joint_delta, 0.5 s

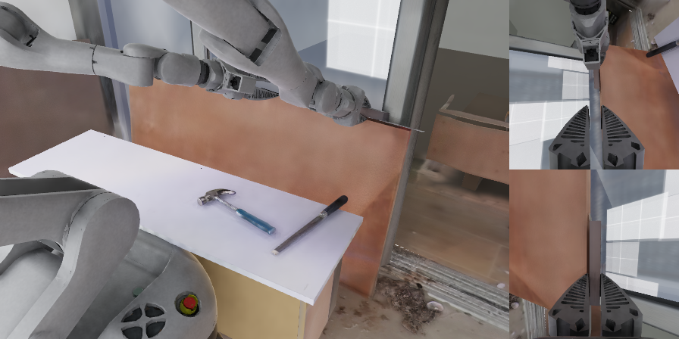R joints -11 -35 -63 -44 -18 -13 -7, 786 -392 258, 89 -12 -44, 44 -5 90, 25. L joints 25 3 64 -72 56 34 -8, 658 -173 332, 86 -38 -35, -35 7 -93, 29. Camera -325 -687 747, 73 43 -52, 51 -86 0

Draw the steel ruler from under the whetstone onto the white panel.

R500495501488500496503498 L500500500500500500500501
